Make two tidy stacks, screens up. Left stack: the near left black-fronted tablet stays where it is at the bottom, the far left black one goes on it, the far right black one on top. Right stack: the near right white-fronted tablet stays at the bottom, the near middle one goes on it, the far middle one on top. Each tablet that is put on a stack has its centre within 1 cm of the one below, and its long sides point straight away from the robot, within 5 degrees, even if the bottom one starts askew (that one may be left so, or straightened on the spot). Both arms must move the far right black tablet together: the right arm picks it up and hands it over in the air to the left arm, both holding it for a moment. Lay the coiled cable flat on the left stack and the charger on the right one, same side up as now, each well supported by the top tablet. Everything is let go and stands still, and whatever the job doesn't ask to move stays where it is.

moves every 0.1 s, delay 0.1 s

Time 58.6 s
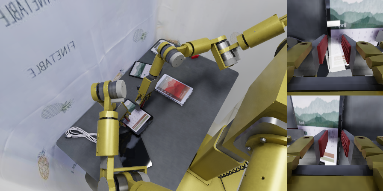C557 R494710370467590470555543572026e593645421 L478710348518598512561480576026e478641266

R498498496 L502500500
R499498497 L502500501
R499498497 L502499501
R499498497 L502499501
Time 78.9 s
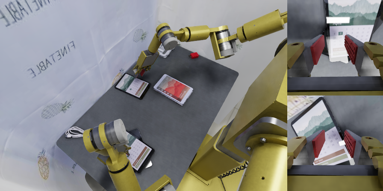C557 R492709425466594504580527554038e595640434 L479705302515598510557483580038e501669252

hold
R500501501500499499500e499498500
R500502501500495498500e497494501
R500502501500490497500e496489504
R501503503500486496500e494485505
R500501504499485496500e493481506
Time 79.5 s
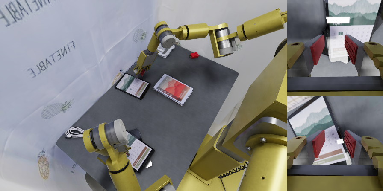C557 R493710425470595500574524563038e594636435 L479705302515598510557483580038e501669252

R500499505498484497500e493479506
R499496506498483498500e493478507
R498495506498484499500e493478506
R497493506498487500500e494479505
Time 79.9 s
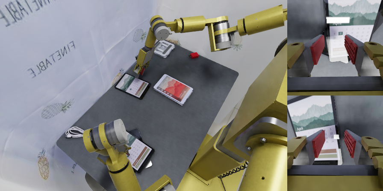C557 R493709427475596491557523579038e591628437 L479705302515598510557483580038e501669252

R497492505498489501500e496482504
R498492504498492501500e497487504
R499495504499495501500e498492502
R499498502e500497501
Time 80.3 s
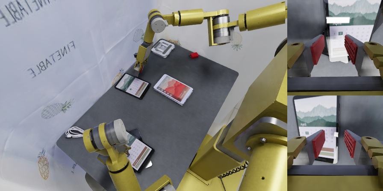C557 R492707428476596484544525586038e589621439 L479705302515598510557483580038e501669252

hold
hold
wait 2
L500500505e499499502
L499501521502500500500e496496507
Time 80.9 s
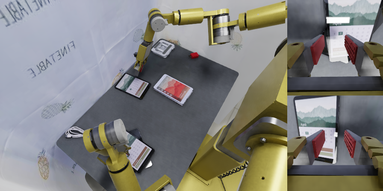C557 R492706429475596484543526586038e589621439 L479705302515598510557483580038e501669253

L499501542504500500500e493492514
L500501560505501500500e490487521
L501501574506500500500e488483526
L503501582507499500500e487479530
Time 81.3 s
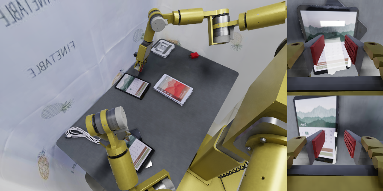C557 R492706429475596484543526586038e589621439 L479706323515597517557478579038e498665259

L504501586507499501500e487475532
L505501586506498502500e487472534
L504501582506498503500e489469534
L501501576506497504500e491468532
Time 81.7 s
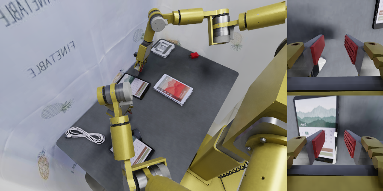C557 R492706429475596484543526586038e589621439 L480707360513595527555470578038e493654272

L497501568505496505500e493468530
L493500558505496506500e495469527
L490498549505495506500e497472523
L489498538504496505500e499476519
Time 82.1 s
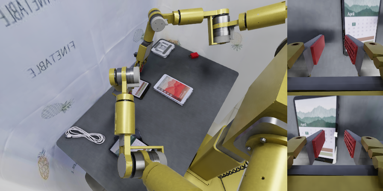C557 R492706429475596484543526586038e589621439 L478707388504593536552467579038e490642283

L489498527503497504500e500481514
L493498515501498503500e500488508
L498499505e500495504
hold
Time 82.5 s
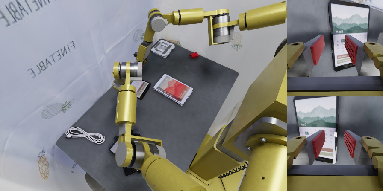C557 R492706429475596484543526587038e589621439 L475706398498592539550467580038e489635289

hold
hold
hold
R500502501500500500492 L499502499500500500491
R500505503500500500492 L498505498501500500491
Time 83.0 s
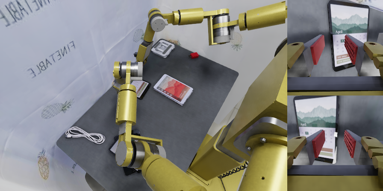C557 R492707429475596484543525587037e589621439 L475706398498592539550467580037e489635289

R500505503500501500493 L498505497500500500493
R500504503 L499506496
R500503501 L500502499
R500503500500500500495 L500502500500500500495
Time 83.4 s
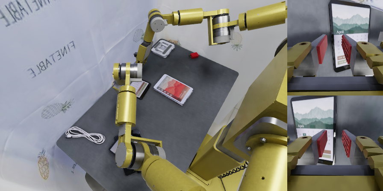C557 R492708430475596484544526586029e589621439 L475708397498592540550467580027e489636288

R500503500500500500495 L500504500500500500495
R499503500500500500495 L500504500
R499504500 L500504500
R500503499 L500503500
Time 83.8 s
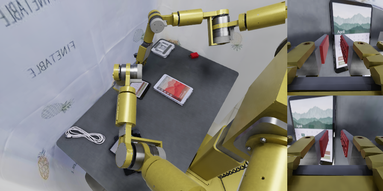C557 R491709430475596484544526586024e589621439 L475709397498592540550467580022e489636288

R500503499 L500503500
R500502500
R499501499 L501502501
R499502499 L501502501
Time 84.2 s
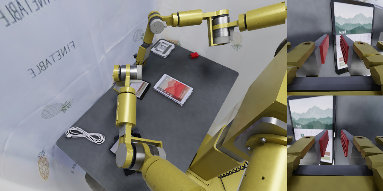C557 R491710430475596484544526586024e589621438 L474710397498592539550467580022e490637288

R499502498 L501502501
R499502498 L501502501
R500502499 L501502501
R500502499 L501502501
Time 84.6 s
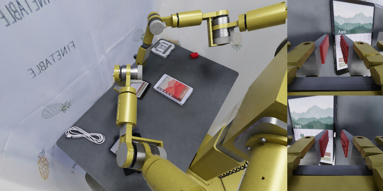C557 R491711430475596484544526586024e588621437 L475711398498592539550467580022e490637289

R499502498 L501502501
R499501499 L501502502
R499501499 L500502502
R499502499 L500501501
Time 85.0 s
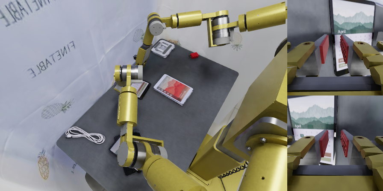C557 R491712429475596484544526586024e588621437 L475712398498592539550467580022e491637289

hold
hold
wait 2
R499503497 L501504502
R498505495 L502507504
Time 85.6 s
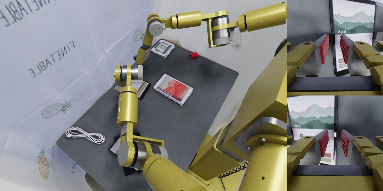C557 R491713429475596484544526586024e588621436 L475712399498592539550467580022e491637289

R498506495 L503506504
R498505496 L503505504
R498503496 L502504503
R499502497 L502502502
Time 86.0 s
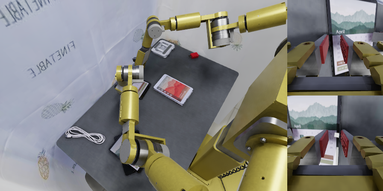C557 R490714427475596484544526586024e587621434 L476714400498592539550467580022e492636291

R499501497 L502501503
R498500497 L502500503
R498500496 L502499504
R498499496 L502499504
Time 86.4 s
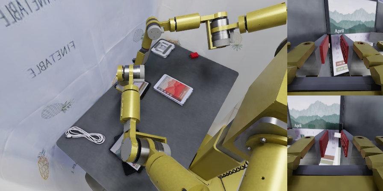C557 R489715426475596484544525586024e586621432 L477715401498592539550467580022e493636292

R497497495 L503497505
R497496494 L503495506
R498493495 L502493504
R499491497e499495500 L502491502
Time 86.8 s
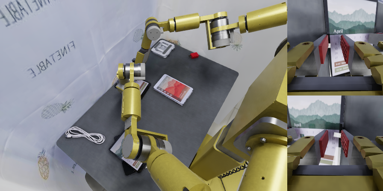C557 R489715426476596486544524587025e585620431 L477715402497593538550469581024e494634294

R498489498 L502489501
R498488499 L501487501
R499492499 L501491502
R499497498 L501497502
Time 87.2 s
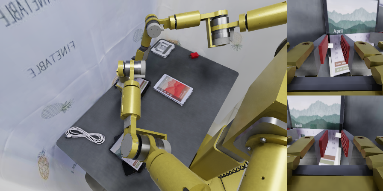C557 R489711426476596486544524587025e585618433 L477711402497593537550469581024e494633294

R499499498 L502499501
R499499498 L502499501
R499500498 L501499502
R499500498 L501499502
R499499498 L502499501
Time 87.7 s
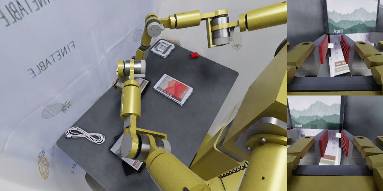C557 R489710426476596486544524587025e585618433 L477711402497593537550469581024e493633294

R499499498 L502499501
R499499498 L501499501
R499499498 L501499501
R499499498 L502499501
R499500498 L501499502
R499500498 L501499502
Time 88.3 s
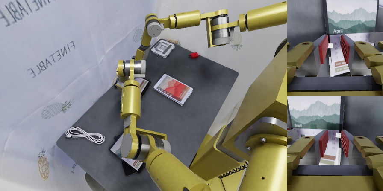C557 R489710426476596486544524586025e585618433 L477711402497593538550469581024e493633294

R499499498 L502499501
R499499498 L502499501
R499499498 L501499501
R499499497
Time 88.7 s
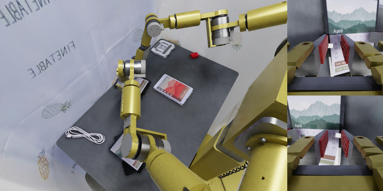C557 R489710426476596486544524587025e585618433 L477711402497593538550469581024e493633294

R504498494499500499500 L506498498500501499500
R508496491 L511496495500501498500
R509496490498500499500 L512495494
R510497490498501499500 L512495493500500498500
R510496490499501498500 L512495493499501498500
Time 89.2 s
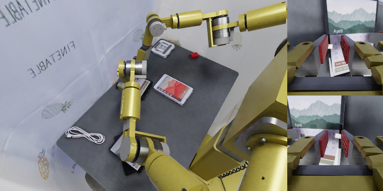C557 R492708423478596485545524586025e587621436 L480709399499593537550468580024e492635292

R509496490 L511496494499500498500
R509495490499501499500e505512502 L511496494500500498500
R510496489498501499500e506513501 L512495494500500498500
R509496488498501499500 L512495493499501498500
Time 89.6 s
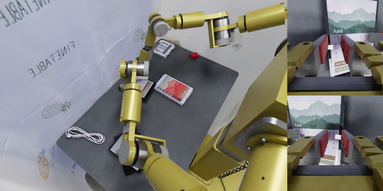C557 R497707420480597484546523586025e590624438 L484707396501593536550468580024e491637290

R509496489498501499500 L512495494
R509495489498500499500 L512495494500500498500
R510496490499500498500 L512495494499500497500
R509496490499501498500 L512495494
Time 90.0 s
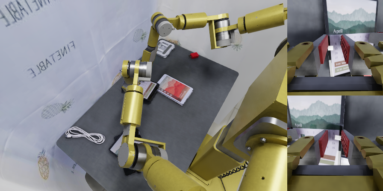C557 R501705416482597483547524585025e592627440 L489706393504594534550469581024e491638288

R509495489 L512495494500500498500
R510496489498501499500e504511499 L512496493
R510497489e503511497 L512497493499500498500
R509497488498501499504 L512497493
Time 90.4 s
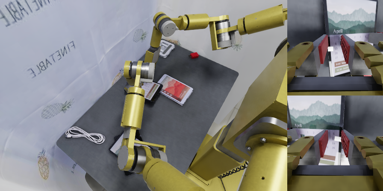C557 R506704413484597482548524584025e593630440 L493704389506594533549468581024e491640287

R509497489498501498500 L512496494500501498500
R510497489 L513497494500501497500
R510497489499501499500 L512498493
R510498489498500498500 L512497493499500498500
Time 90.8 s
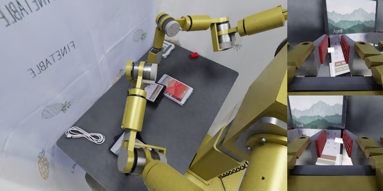C557 R510703409486597480550524583032e594632440 L498703386509594532550468580024e491641286

R510498489 L512497493e505506500
R510498489499501499500 L512497493499500498500e506508499
R510498489499501499500 L513498493
R510498489498501499500 L513497493499501498500
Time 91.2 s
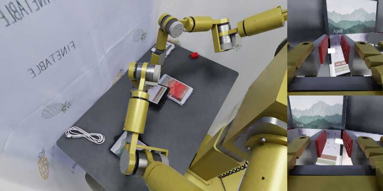C557 R515702405489597479551524583032e596635441 L502702383511595530550469581024e492644285

R510498489498501498500e502509495 L513497493
R510498489e501509494 L512497493500500498500
R509497488498501499500 L512498493499500497500
R509497489 L512498493
